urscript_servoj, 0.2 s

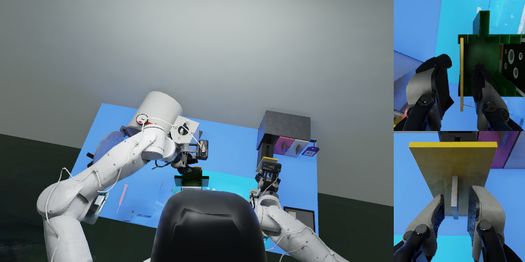R joints -65 -32 37 -115 -26 57 1, 485 -279 115, 92 -14 -37, -15 -99 1, 24. L joints 13 -57 -19 -88 16 -38 -64, 450 35 181, 3 -51 -86, -100 -4 -1, 19. Camera 64 4 1167, 48 2 -87, 5 -100 1
servoj([-1.1369, -0.5663, 0.6529, -2.0125, -0.4558, 0.9949, 0.0238]) # right
rq_move(205) # right
servoj([0.2266, -0.9925, -0.3244, -1.5329, 0.2764, -0.6607, -1.1139]) # left
rq_move(214) # left

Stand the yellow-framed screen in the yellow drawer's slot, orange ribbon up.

servoj([0.2455, -1.0002, -0.3177, -1.5195, 0.3020, -0.6704, -1.0928]) # left
rq_move(213) # left
